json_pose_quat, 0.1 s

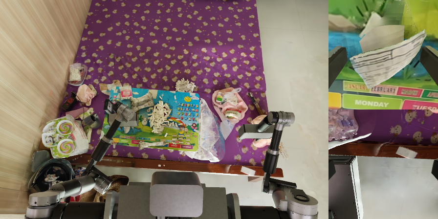R 385 -422 119, -2 0 -100, 1 -100 0, 82. L 467 243 24, 0 -1 -100, 7 -100 1, 59. Camera 20 29 1293, 41 0 -91, 2 -100 1
{"right": {"position": [0.385, -0.422, 0.119], "rotation": [0.002, 1.000, 0.003, -0.012], "gripper": 0.082}, "left": {"position": [0.467, 0.243, 0.024], "rotation": [0.003, 0.999, 0.036, 0.000], "gripper": 0.059}}

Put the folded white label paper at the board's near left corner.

{"right": {"position": [0.384, -0.420, 0.118], "rotation": [0.002, 1.000, 0.003, -0.011], "gripper": 0.081}, "left": {"position": [0.466, 0.244, 0.021], "rotation": [0.004, 0.999, 0.039, -0.001], "gripper": 0.052}}
